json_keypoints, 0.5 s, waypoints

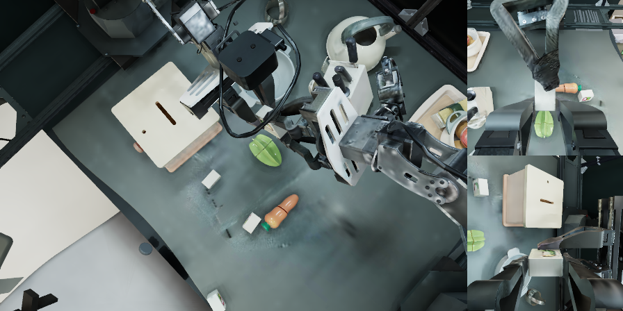R -10 36 260, -18 73 -66, 1 67 74, 36. L -8 61 239, 0 -80 -60, -100 0 1, 20. Camera -123 10 713, 9 9 -99, 70 -72 0
{"right": {"points": [11.7, -51.1, 338.8, -10.8, 17.7, 239.1, -10.0, 55.3, 280.5]}, "left": {"points": [-7.5, 156.3, 311.7, -27.8, 60.6, 239.4, 12.0, 60.8, 239.0]}}

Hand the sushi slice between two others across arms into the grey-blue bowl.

{"right": {"points": [13.6, -50.9, 338.7, -8.9, 11.4, 231.7, -7.8, 62.1, 287.8]}, "left": {"points": [-8.7, 155.5, 313.0, -19.7, 59.2, 241.5, 0.3, 59.3, 241.1]}}
